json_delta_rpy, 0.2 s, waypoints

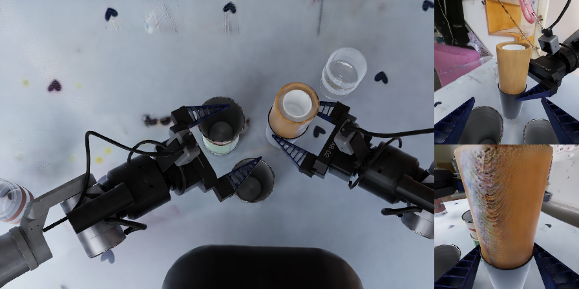R 404 -111 134, 49 86 -11, 87 -50 -1, 75. L 364 -26 191, 52 -85 -13, -85 -52 0, 103. Camera 127 8 1145, 22 1 -98, 2 -100 0

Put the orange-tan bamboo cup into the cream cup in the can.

{"right": {"position": {"x": -1.2, "y": 0.2, "z": -22.3}, "rotation": {"roll": -0.3, "pitch": 0.2, "yaw": 0.1}, "grip": 0.57}, "left": {"position": {"x": 0.3, "y": -18.8, "z": 1.3}, "rotation": {"roll": -0.1, "pitch": -0.4, "yaw": -0.8}}}
